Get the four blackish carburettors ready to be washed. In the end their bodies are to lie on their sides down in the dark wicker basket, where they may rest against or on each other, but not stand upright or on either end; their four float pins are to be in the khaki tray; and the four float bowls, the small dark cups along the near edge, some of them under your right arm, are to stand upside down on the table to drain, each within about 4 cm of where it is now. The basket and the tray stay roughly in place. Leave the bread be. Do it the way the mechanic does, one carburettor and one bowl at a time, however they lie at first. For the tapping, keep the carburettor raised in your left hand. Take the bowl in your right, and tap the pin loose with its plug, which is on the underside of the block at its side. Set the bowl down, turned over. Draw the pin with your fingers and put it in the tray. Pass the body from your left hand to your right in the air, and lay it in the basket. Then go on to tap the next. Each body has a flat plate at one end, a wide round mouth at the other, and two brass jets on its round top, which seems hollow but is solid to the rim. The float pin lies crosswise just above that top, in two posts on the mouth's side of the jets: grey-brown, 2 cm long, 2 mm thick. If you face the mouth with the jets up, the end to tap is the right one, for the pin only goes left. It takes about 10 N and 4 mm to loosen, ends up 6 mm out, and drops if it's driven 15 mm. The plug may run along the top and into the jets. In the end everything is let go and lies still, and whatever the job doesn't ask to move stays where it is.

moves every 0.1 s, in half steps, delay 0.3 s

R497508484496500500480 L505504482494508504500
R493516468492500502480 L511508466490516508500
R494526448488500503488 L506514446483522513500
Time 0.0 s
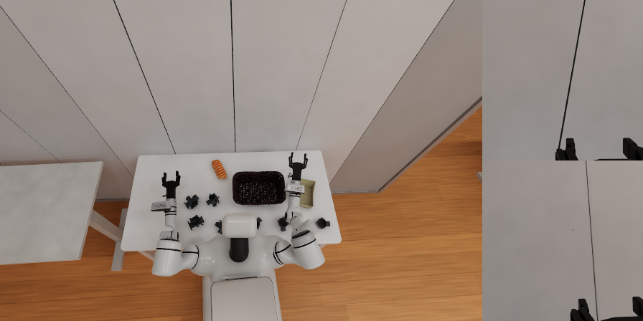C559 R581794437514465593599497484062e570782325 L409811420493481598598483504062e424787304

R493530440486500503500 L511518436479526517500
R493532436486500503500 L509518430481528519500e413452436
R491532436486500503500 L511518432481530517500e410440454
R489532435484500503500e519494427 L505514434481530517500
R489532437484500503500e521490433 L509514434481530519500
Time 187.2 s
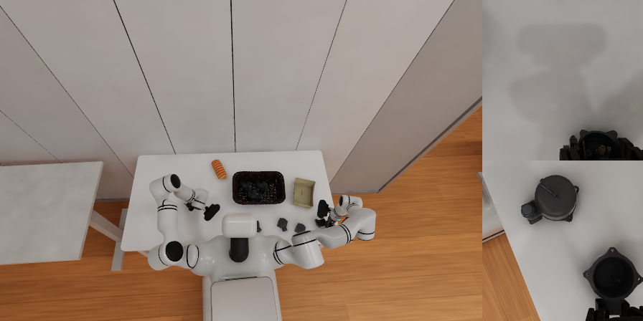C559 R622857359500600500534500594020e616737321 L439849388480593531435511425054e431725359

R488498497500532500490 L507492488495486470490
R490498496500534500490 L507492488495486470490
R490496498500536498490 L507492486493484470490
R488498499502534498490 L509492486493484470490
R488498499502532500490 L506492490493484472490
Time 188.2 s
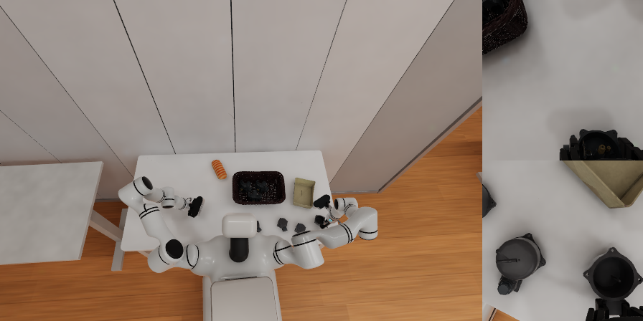C559 R617857356501600499586500550020e617734321 L444845378526594520469528409054e411716351

R488500499502534498490 L515496483485490473490
R488500501502532500490 L515496483485492473490
R488500499502534500490 L515496483485492471490
R488502497502536500490 L513496483485490473490
R488502497500532500490 L511498482485492475490
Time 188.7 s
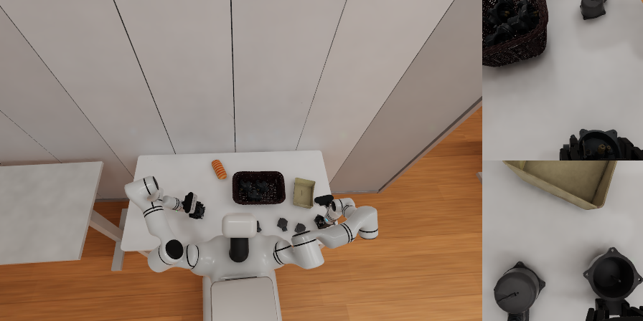C559 R614857355501600499598499518020e617733321 L449843375548586513486523404054e415720354

R494500498500518500490 L509498488491496484490
R492500500500514500490 L507500488491498488490
R492500500500522500490 L511496488487496483490
R492500500500522500490 L509498488489496483490
R492506502502514500490 L509498486489496483490
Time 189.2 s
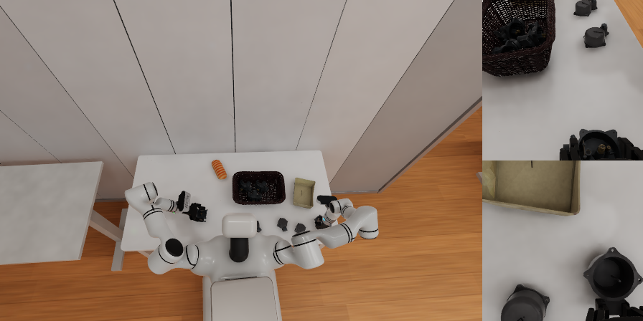C559 R612857354501600499599499490020e617733321 L451843372564576507497512401054e411730352

R494510502502508500490 L509496486487496481490
R494508500 L504498490492498490490
L500500494
hold
hold
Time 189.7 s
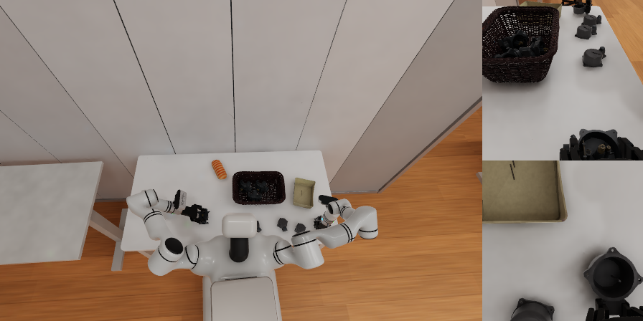C559 R611858354501600500597499476020e617733321 L453842369574567502502501400054e410739350

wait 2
L500508502
L500516502
L502518500
L504514498
R502500502500500500514 L504508498500500500514
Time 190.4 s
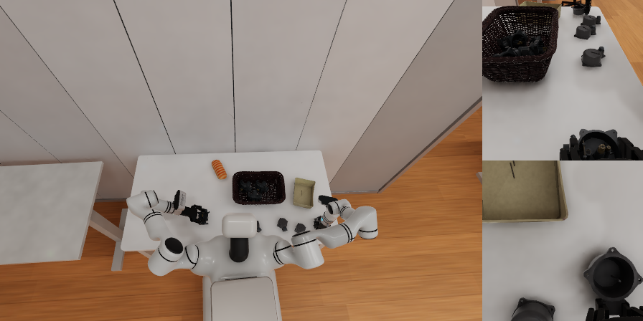C559 R611859354501600500597499475020e617734321 L453843369574567502502501400054e410741350

R502500502500500500514 L502502498500500500509
R500500500500500500511 L502502500500500500508
hold
hold
hold
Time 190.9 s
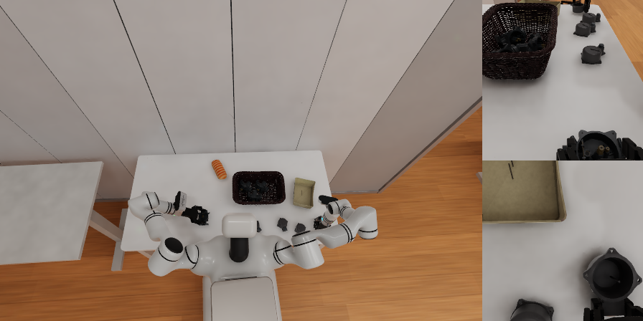C559 R611859354502600500597498475031e617734321 L453845369574567502502501400061e410743349

hold
R500498500510500496500 L488492499
R500498502522500495500 L478482499
R500498496530496493500 L470474497500490502500
R502498496532496491500 L470472495500484504500
R498498494532494491500 L480476497500474506500
R498498494532496493500 L494482498500468508500
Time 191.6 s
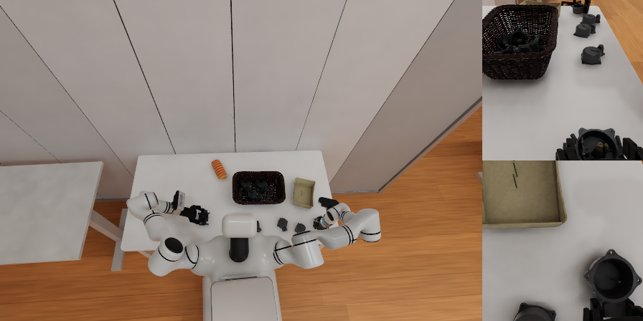C559 R611858355504599512596499473032e618733316 L451843369574567503503501400061e408741349

R501502488532498493500 L500484492500464506500
R500502490532500493500 L502486494500462506500
R496502490532500493500 L500490490500462504500
R496500492534500494500 L500488490500462504500e452480454
R498504490532502493500 L497490488498460502500e450490448
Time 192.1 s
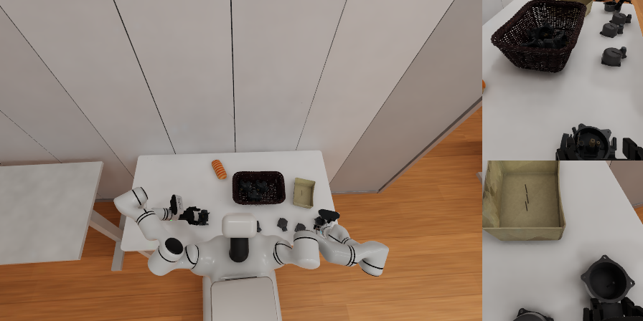C559 R612857356511590542597499477032e616742289 L449838367568570522528503404061e402728346

R500504490532504493500 L497490488500460500500
R498502496534502496500 L499494484500460500500
R498504492532502495500 L501492484500460498500
R496504494532502495500 L501496486502460496500
R494502498534502496500 L505500484502460494500
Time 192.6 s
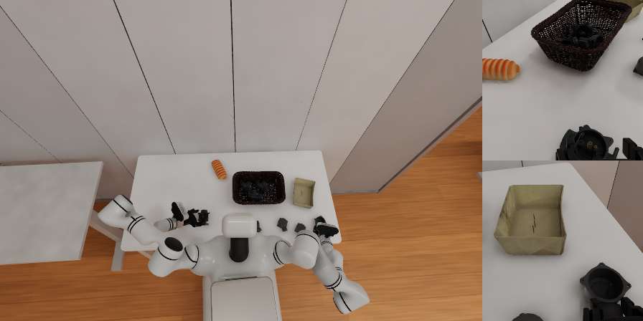C559 R612855357516571569598499478032e593759263 L450836365555571544557507418061e392726336

R494502500532504497500 L509506482502462494500
R492500506530502499500 L509510484504464494500
R492500508518500501500 L509512482506464492500
R494502506 L509512482506464490500
R496500504 L509514482508464490500
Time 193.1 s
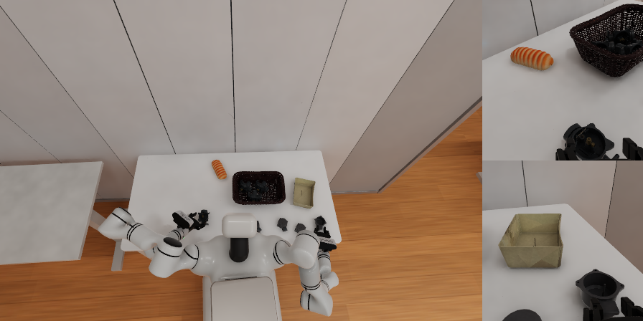C559 R613855356520546586598498478032e569774263 L450835363538568563581510442061e388740328

Re512494497 L507514484510464492500
Re514494495 L509514482510466490500
R502504498 L509512486510468490500
L504508490506480494500
L506506492508482492500e528536453
